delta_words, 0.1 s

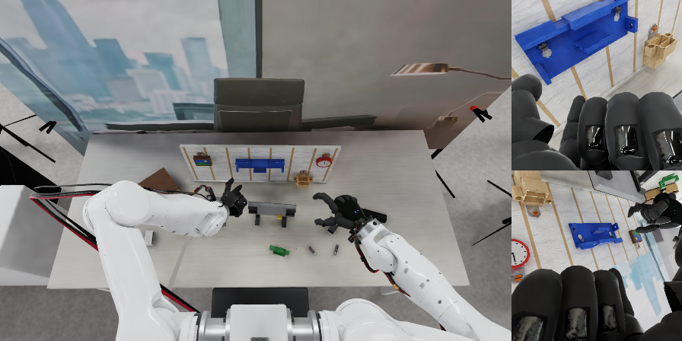R 193 955 340, -86 52 4, 4 15 -99, 59, tips -38 -110 199, -25 -185 201, -19 -118 105, -9 -115 98, 5 -116 88. L -84 1052 478, 18 -1 98, 46 89 -8, 41, tips -27 130 202, -19 174 196, -13 122 113, 1 121 103, 13 122 90. Camera 1233, -1 89 45, 100 2 0

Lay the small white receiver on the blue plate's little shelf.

R right 0 open 2t501500500i501501500 L left 15 down 11 near 19 tipnear 4 ccw 4 tipright 9 open 2t501501500i501499500r500500500l500500500
